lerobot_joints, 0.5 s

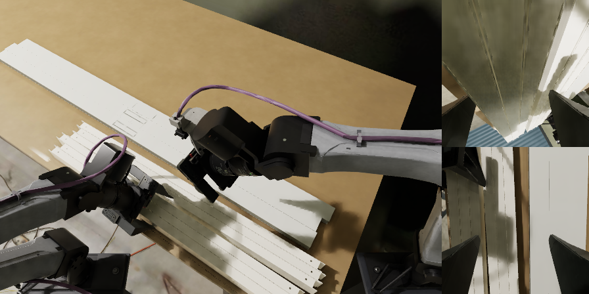R joints 75 108 96 -36 15 14, 161 82 173, 41 55 -73, 82 -57 3, 79. L joints -34 54 21 -30 10 -90, 135 210 40, 26 -39 -88, 74 -51 45, 81. Camera -165 60 747, 57 0 -82, 0 -100 0
{"right_j1.pos": 74.7, "right_j2.pos": 108.2, "right_j3.pos": 95.7, "right_j4.pos": -36.2, "right_j5.pos": 14.8, "right_j6.pos": 13.5, "right_grip.pos": 90, "left_j1.pos": -34.3, "left_j2.pos": 54.1, "left_j3.pos": 20.9, "left_j4.pos": -30.5, "left_j5.pos": 10.1, "left_j6.pos": -89.9, "left_grip.pos": 93}

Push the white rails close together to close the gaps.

{"right_j1.pos": 75.0, "right_j2.pos": 106.9, "right_j3.pos": 95.9, "right_j4.pos": -37.0, "right_j5.pos": 13.0, "right_j6.pos": 13.9, "right_grip.pos": 91, "left_j1.pos": -34.2, "left_j2.pos": 54.4, "left_j3.pos": 22.6, "left_j4.pos": -30.1, "left_j5.pos": 10.0, "left_j6.pos": -90.4, "left_grip.pos": 93}
